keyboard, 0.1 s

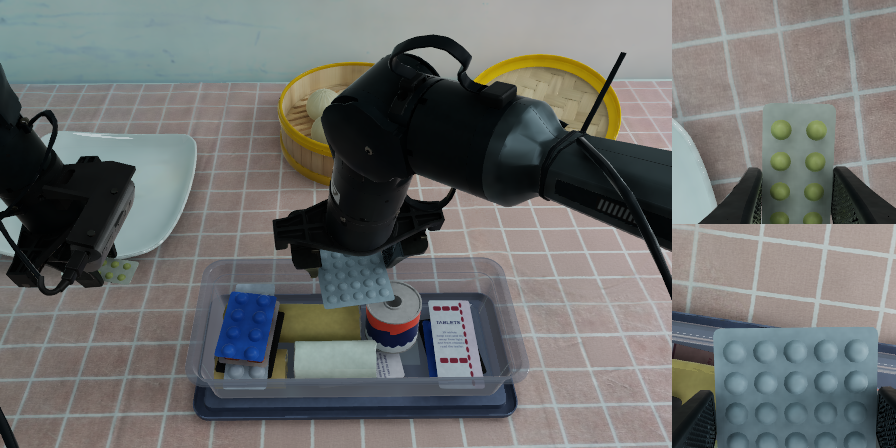R 16 418 351, -7 96 28, 98 2 18, 66. L -240 440 362, 17 98 3, -16 6 -99, 28. Camera 526, 0 73 69, 100 0 0

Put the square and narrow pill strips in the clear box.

R> a6 f10 s8 x40 L> d3 r3 x28
